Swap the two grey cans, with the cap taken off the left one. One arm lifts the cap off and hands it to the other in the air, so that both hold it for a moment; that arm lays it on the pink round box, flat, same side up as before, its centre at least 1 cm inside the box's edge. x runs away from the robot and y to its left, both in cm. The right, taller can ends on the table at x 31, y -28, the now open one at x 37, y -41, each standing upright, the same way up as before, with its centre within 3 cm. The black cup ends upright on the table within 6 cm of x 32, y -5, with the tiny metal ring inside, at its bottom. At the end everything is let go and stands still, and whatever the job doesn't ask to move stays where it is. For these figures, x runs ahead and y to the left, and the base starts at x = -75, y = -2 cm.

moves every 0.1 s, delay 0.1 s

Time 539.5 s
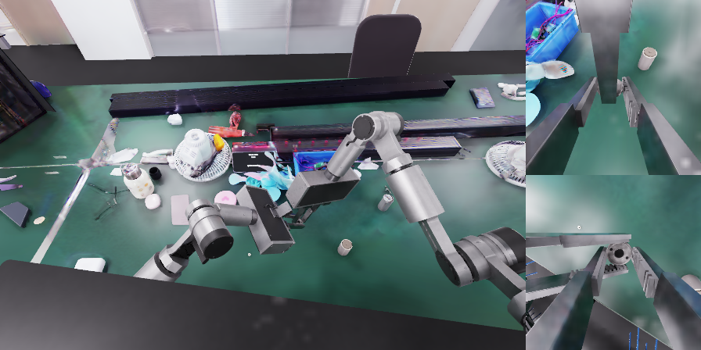C552 R523655327469594488587533535026e581606281 L524656327569567528537500407026e427633259 E508552

R500499500500500500515
R500499500500500500509
hold
hold
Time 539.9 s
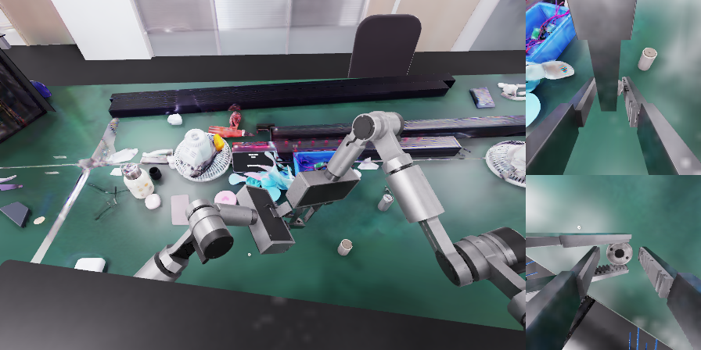C552 R523655327469594488587533535040e581606281 L524656327569567528537500407026e427633259 E508552

hold
R501495501
R503490501
R509481502
R515473504
R526471506500500500512
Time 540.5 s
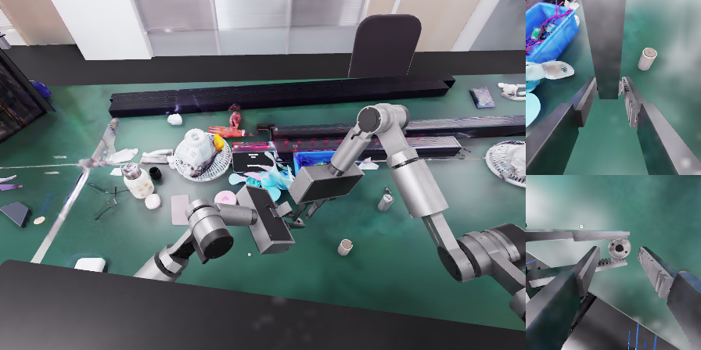C552 R526648328469594488587534536040e583604283 L524656327569567528537500407026e427633259 E508552

R535471507500500500512e513491507
R531478506500500500510e510493505
R521484503
R510492501
